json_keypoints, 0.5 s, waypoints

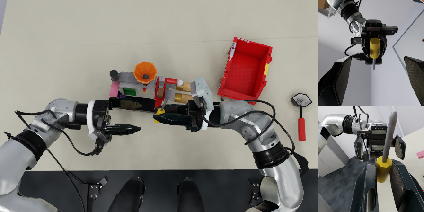R 278 6 230, -4 100 1, 86 4 -50, 15. L 271 54 217, 4 -100 0, 87 4 -49, 65. Camera 137 -6 823, 26 2 -97, 8 -100 0
{"right": {"points": [282.3, -114.3, 229.3, 262.5, 5.0, 239.0, 293.0, 6.3, 221.3]}, "left": {"points": [266.2, 173.8, 217.6, 307.8, 55.4, 196.6, 234.0, 52.3, 237.8]}}

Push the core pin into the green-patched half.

{"right": {"points": [282.2, -114.1, 229.5, 268.9, 5.5, 235.4, 286.2, 6.2, 225.3]}, "left": {"points": [266.0, 154.1, 219.3, 290.1, 35.0, 205.5, 248.8, 33.4, 229.2]}}
